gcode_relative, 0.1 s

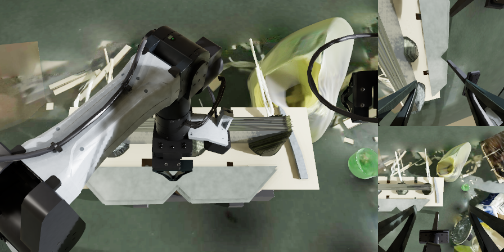R 282 -293 310, 48 -1 -88, 2 -100 2, 98. L 245 25 152, -23 1 -97, -97 0 23, 88. Camera 53 2 712, 41 -1 -91, -1 -100 1

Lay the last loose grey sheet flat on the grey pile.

T2 G91 G1 X0.3 Y-0.1 Z0.6 A-0.1 B-0.2 C0.0 S87.9
